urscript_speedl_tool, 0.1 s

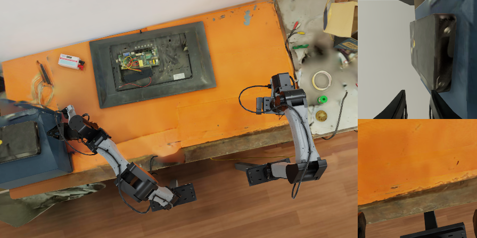R 378 1231 185, -1 100 0, 100 1 -3, 98. L -508 1214 83, -97 24 -5, 24 97 0, 23. Camera 1408, 0 99 11, 100 0 0

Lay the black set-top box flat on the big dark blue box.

speedl(in_tool([0.000, 0.000, 0.000, 0.00, 0.00, 0.00]), a=5) # right
rq_move(0) # right
speedl(in_tool([0.006, 0.003, 0.001, -0.04, 0.00, 0.05]), a=5) # left
rq_move(85) # left
